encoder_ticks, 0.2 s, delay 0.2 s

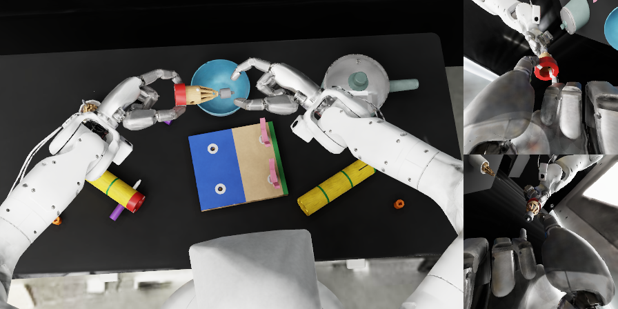R joints 101 -47 -23 90 -28 -14 20, 525 -29 293, -3 98 -22, -99 0 12, 41, tips -58 -67 200, -55 -118 199, -30 -76 98, -10 -80 92, 9 -86 81. L joints 94 -56 -12 93 -33 -5 11, 521 93 296, -3 -95 -31, 98 2 -17, 45, tips -49 70 195, -50 126 196, -25 80 96, -5 82 91, 13 87 82. Camera 124 27 1283, 26 -3 -96, -11 -99 0
3196,1509,1790,3076,1729,1889,2278,41,-58,-67,200,-55,-118,199,-30,-76,98,-10,-80,92,9,-86,81,3123,1405,1910,3101,1677,1989,2178,45,-49,70,195,-50,126,196,-25,80,96,-5,82,91,13,87,82

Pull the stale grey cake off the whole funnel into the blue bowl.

3188,1538,1793,3066,1731,1877,2276,42,-58,-67,200,-55,-118,199,-30,-76,98,-10,-80,92,9,-86,81,3123,1405,1910,3101,1677,1989,2178,37,-49,70,195,-50,126,196,-25,80,97,-5,82,91,13,87,82
